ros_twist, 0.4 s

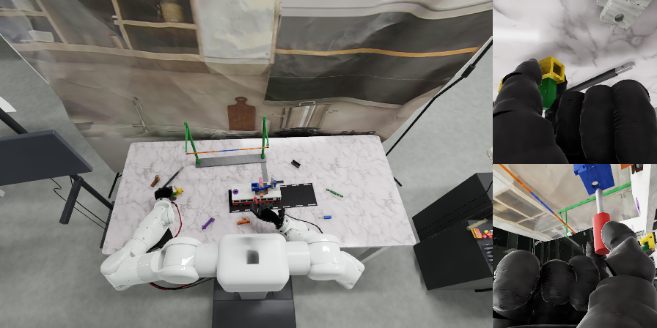R 345 -22 136, 74 56 -37, 2 -57 -82, 14, tips 8 -150 194, -4 -159 184, -12 -132 120, 20 -127 119, 24 -145 107. L 445 425 43, 34 -43 -84, 73 68 -5, 17, tips -8 144 206, -4 163 191, -15 134 118, 3 130 110, 11 131 104. Camera -185 2 1382, 52 1 -85, -2 -100 -2

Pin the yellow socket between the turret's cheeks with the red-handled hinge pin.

right_twist: {linear: {x: 0.000, y: 0.000, z: 0.000}, angular: {x: 0.00, y: 0.00, z: 0.00}}
right_gripper: {position: 0.000}
right_thumb: {thumb_x: 0.000, thumb_y: 0.000, thumb_z: 0.000}
right_index: {index_x: 0.000, index_y: 0.000, index_z: 0.000}
right_middle: {middle_x: 0.000, middle_y: 0.000, middle_z: 0.000}
right_ring: {ring_x: 0.000, ring_y: 0.000, ring_z: 0.000}
right_little: {little_x: 0.000, little_y: 0.000, little_z: 0.000}
left_twist: {linear: {x: -0.004, y: -0.140, z: 0.060}, angular: {x: 0.12, y: 0.07, z: -0.24}}
left_gripper: {position: 0.000}
left_thumb: {thumb_x: 0.000, thumb_y: 0.000, thumb_z: 0.000}
left_index: {index_x: 0.000, index_y: 0.000, index_z: 0.000}
left_middle: {middle_x: 0.000, middle_y: 0.000, middle_z: 0.000}
left_ring: {ring_x: 0.000, ring_y: 0.000, ring_z: 0.000}
left_little: {little_x: 0.000, little_y: 0.000, little_z: 0.000}
